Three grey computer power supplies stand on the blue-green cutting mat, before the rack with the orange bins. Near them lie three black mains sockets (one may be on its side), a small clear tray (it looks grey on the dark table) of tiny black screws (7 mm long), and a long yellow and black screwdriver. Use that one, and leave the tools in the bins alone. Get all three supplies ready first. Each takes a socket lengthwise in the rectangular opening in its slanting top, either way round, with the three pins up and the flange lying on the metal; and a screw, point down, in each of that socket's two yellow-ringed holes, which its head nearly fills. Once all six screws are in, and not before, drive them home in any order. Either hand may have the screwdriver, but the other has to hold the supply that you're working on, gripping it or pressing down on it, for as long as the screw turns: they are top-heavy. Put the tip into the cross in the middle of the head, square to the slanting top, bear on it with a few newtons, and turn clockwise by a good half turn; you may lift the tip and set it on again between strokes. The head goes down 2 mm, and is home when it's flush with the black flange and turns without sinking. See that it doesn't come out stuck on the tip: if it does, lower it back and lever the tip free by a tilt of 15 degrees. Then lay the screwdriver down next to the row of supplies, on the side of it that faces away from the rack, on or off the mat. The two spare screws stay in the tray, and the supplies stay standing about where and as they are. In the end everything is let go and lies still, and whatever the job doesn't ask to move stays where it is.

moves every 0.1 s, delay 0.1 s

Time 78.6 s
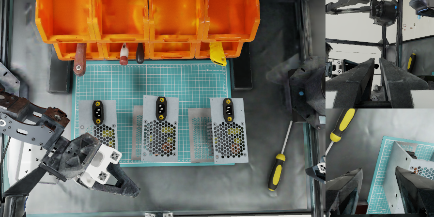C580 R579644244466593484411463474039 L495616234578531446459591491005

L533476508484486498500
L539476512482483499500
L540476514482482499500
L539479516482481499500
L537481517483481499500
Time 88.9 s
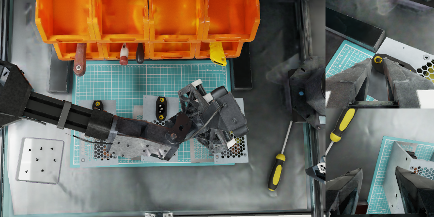C580 R579644244466593484411463474039 L540659280565559548551513415012

L492485492
L494485493
L496487494
L498488495
L498489496
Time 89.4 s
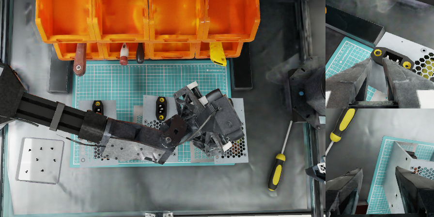C580 R579644244466593484411463474039 L538658279565559548551513415012

L499489497
L499489495
L499491496
L499494498
hold
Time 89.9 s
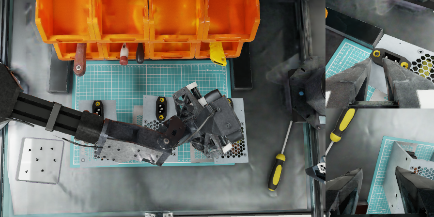C580 R579644244466593484411463474039 L538655278566558547551512415012

hold
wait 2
L503487506503502494500
L505470512507505488500
L506471512509510486500
L505479510509513486500
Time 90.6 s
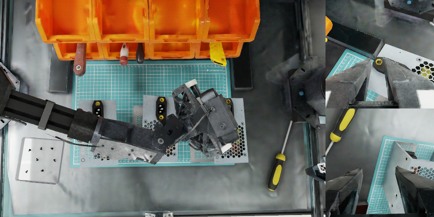C580 R579644244466593484411463474039 L538649279573550547548511413012

L501491504508517489500
L497497497507519492500
L491496486505521495500
L487496479504522497500
L482495474503523499500
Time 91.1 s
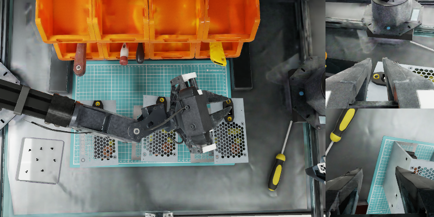C580 R579644244466593484411463474039 L537643274591533525522513403012

L479495472502523501500
L476494472502521502500
L475494473502519502500
L481497480501514502500
L479498480501513503500
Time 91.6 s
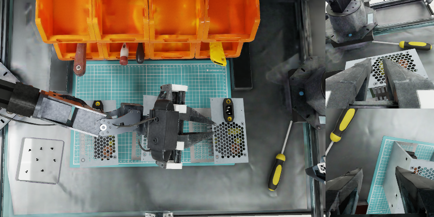C580 R579644244466593484411463474039 L528638262594533499493515401012

L476497477501514503500
L476496477501514503500
L473497476502515503500
L471499477503515504500
L471498478502514504500
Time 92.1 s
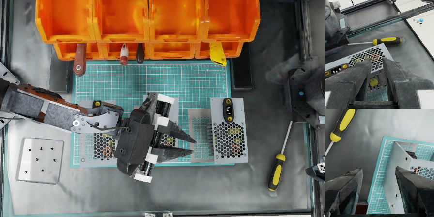C580 R579644244466593484411463474039 L517633253591535479472517406012

L469501479503514505500
L466502480504514506500
L467504481506514505500
L465506483507514505500
L464509485506514506500
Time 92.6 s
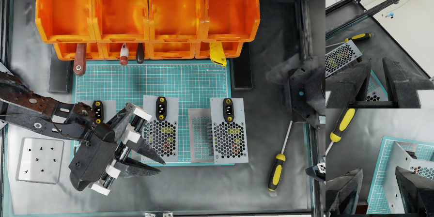C580 R579644244466593484411463474039 L501630243582540460449520416012

L464510486505513506500
L463512488505513507500
L462513490505513507500
L461515491506513507500
L475514493504508506500
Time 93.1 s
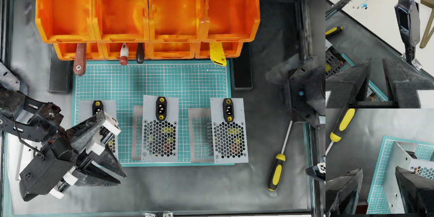C580 R579644244466593484411463474039 L485630238571548449434522428012

L475515495505508506500
L470518497506509507500
L463519498506510508500
L475516497504507507500
L475517499505507507500
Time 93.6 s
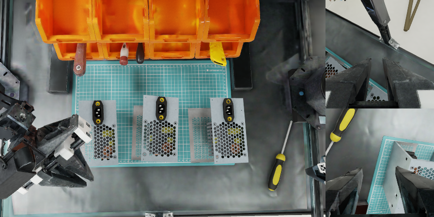C580 R579644244466593484411463474039 L470632237561556444423525441012

L471520501506508508500
L464522502507509509500
L476519501505506508500
L476520503506505508500
L472523506507506510500
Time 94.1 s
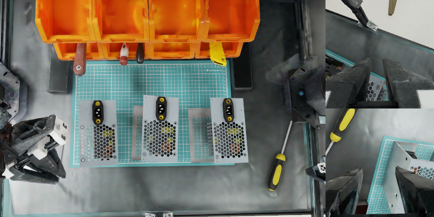C580 R579644244466593484411463474039 L456637239551566444415525453012

L466525507509508510500
L477522504506505509500
L478525505507505509500
L476530507509505510500
L472533509511506512500
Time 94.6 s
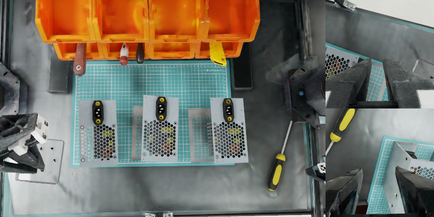C580 R579644244466593484411463474039 L444642243541575448410524463012

L473536509512506513500
L475540510514505513500
L480537507512504512500
L482539506513505512500
L483544507515505513500
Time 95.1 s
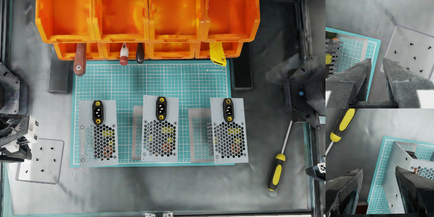C580 R579644244466593484411463474039 L432655248527588460405518475012

L487540505513504512500
L489541504514505511500
L489545504516505511500
L491541503513504510500
L490542501513505509500
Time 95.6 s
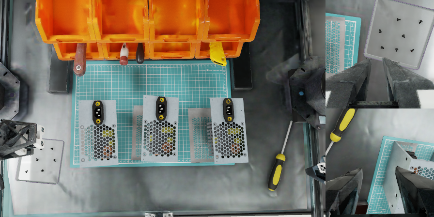C580 R579644244466593484411463474039 L428669250516596476402513484012

L491542501514506508500
L490542500514506508500
L492531501510504507500
L493527501508503506500
L492526503508503506500
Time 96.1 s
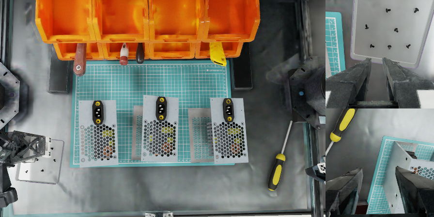C580 R579644244466593484411463474039 L426681251510599490401509494012

L491526502507503506500
L491523502507503506500
L492520503506502505500
L492519503506501505500
L493519503505501505500
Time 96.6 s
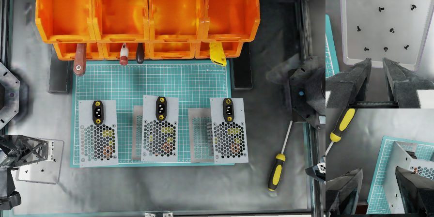C580 R579644244466593484411463474039 L425687251508600496400508499012

L492519503505501505500
L492519503506502505500
L493515503505501505500
L493513503504500505500
L494511502503499504500
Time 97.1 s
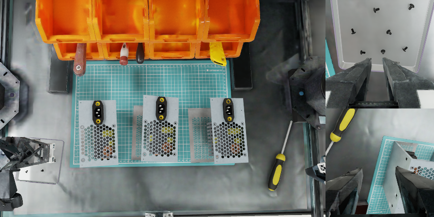C580 R579644244466593484411463474039 L424690251506600500400506502012

L494510502503499504500
L494510502502499504500
L494510502502499505500
L496507502502499503500
L498504502
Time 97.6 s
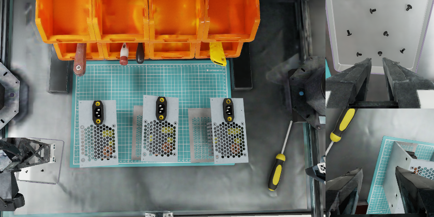C580 R579644244466593484411463474039 L423692251504600502400504501012

L499502501
hold
hold
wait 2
L500506501
L499510501
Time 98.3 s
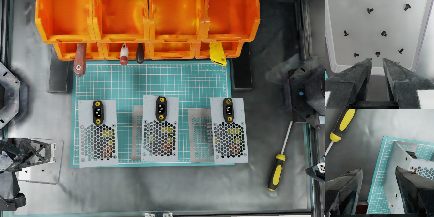C580 R579644244466593484411463474039 L422693252503600503400503501012

L499512501500500501500
L499511501
L500507501
L500506501
L500507501
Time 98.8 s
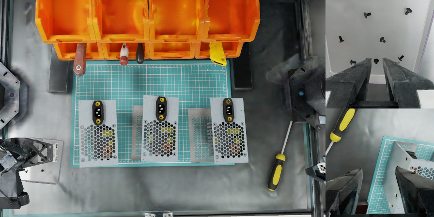C580 R579644244466593484411463474039 L422697252502600503400502501012

L500508501
L500508501
L500505502
L500503501
hold
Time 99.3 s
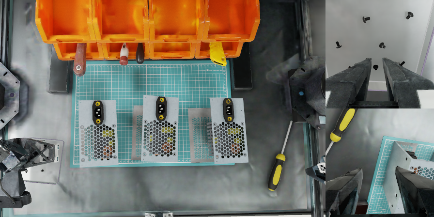C580 R579644244466593484411463474039 L422700252502600502400502501012

hold
hold
hold
L500500501501500500493
L500500501500500500493
hold
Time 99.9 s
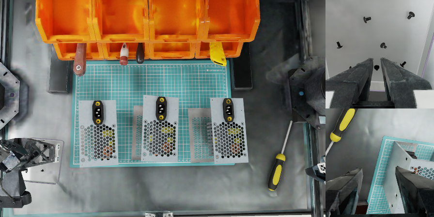C580 R579644244466593484411463474039 L422700252503600503400503502005

hold
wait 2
L501481500500499500507
L502462498499499499500
L509443494497494496500
L515435490495491493500
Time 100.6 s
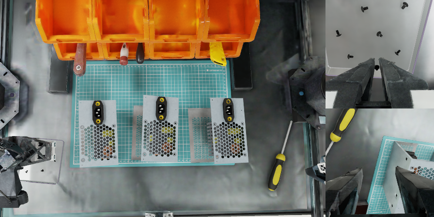C580 R579644244466593484411463474039 L422690252502600503400502499005

L516432491494487492500
L516430492494485491500
L519434493493483490500
L524438493492481489500
L531448492492480489500
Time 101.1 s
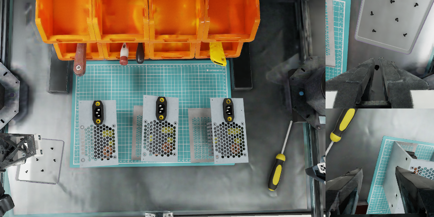C580 R579644244466593484411463474039 L427666251512599498403511477005

L537455491492480489500
L541465490492482490500
L544472489492484491500
L538479490494487492500
L540483490494488492500
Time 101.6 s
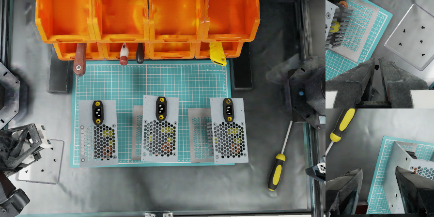C580 R579644244466593484411463474039 L441652248524597494415518450005

L543484490494488491500
L546486491494488491500
L547486492494487491500
L548487493493487491500
L549486494493487491500
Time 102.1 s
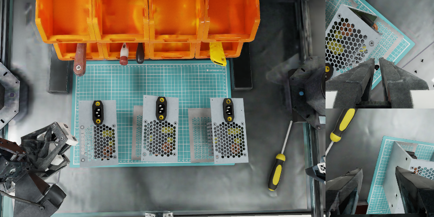C580 R579644244466593484411463474039 L459649246535593493429521432005

L550486496493488490500
L549487498493488490500
L550487499493488490500
L536487499495492492500
L536488500495492492500
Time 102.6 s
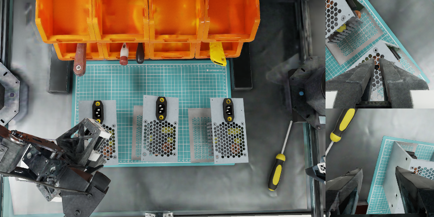C580 R579644244466593484411463474039 L475649246543590493443521420005

L540487501495491492500
L548486503494489490500
L536486503495492492500
L535487504495492492500
L540487505494491491500
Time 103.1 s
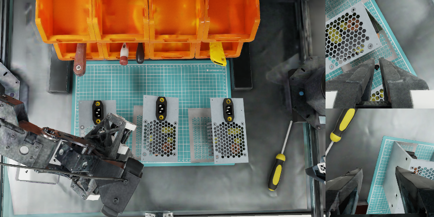C580 R579644244466593484411463474039 L490648248550586494457519412005

L547487508493489489500
L535486506495492491500
L535486507495493491500
L539486509495492490500
L545486512494490489500
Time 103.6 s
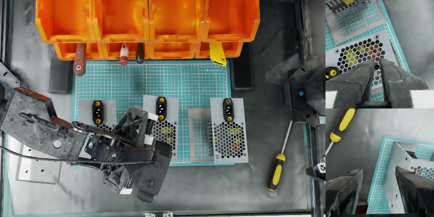C580 R579644244466593484411463474039 L505650252557582496471516406005

L534485510496493491500
L534485510495493491500
L537485512494492490500
L544486516494491489500
L533485512496493491500
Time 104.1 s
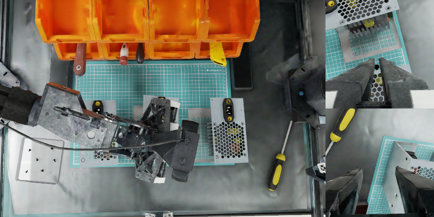C580 R579644244466593484411463474039 L517651257563578498483511402005

L532484514496493490500
L534484515495493489500
L537485517494493489500
L532484517495494490500
L524487513496495491500
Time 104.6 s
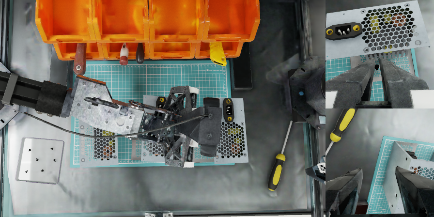C580 R579644244466593484411463474039 L529653265569573501495506400005

L519489508497496492500
L516489506498497492500
L514488506499498493500
L513487505499499493500
L512486505499499493500
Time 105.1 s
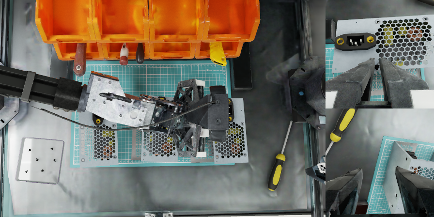C580 R579644244466593484411463474039 L534657269571570503501503400005

L511485504498499493500
L510486504499499494500
L510487504499499494500
L509485503499499495500
L507483502499499495500
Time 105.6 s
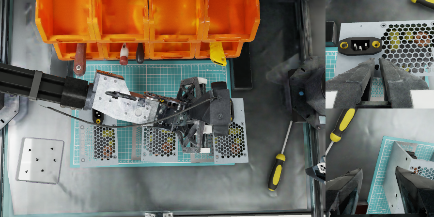C580 R579644244466593484411463474039 L537659270573568503503501400005

L506483501499499495500
L506481500500500495500
L505482500500501495500
L505481500500501495500
L505483500500501496500
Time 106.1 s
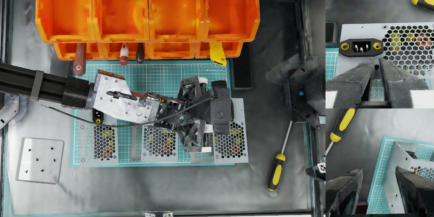C580 R579644244466593484411463474039 L537659271574567503504501400005

L503484500500500497500
L502487500
L501490499
L500492500
L499496499
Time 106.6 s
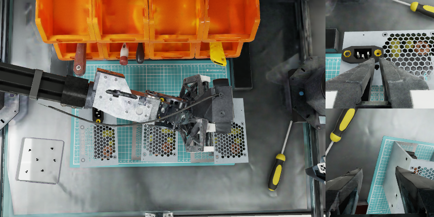C580 R579644244466593484411463474039 L538656271575566503504501400005

L500497500
hold
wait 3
L506502499
L510502499
L512507500
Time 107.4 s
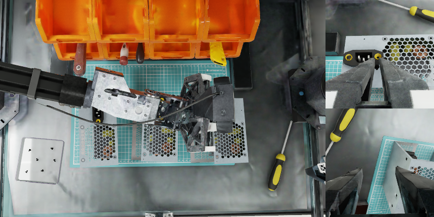C580 R579644244466593484411463474039 L540652271577564503504500400005

L511515499
L509517500
L508519502
L507519501501501502500
L507521502
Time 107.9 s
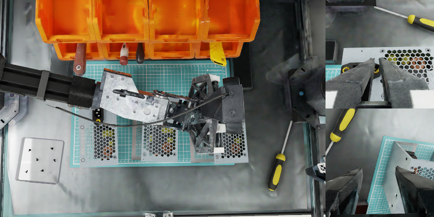C580 R579644244466593484411463474039 L544653270577564503504500400005

L506519501
L504516501
L502514501
L501514502
L501514501
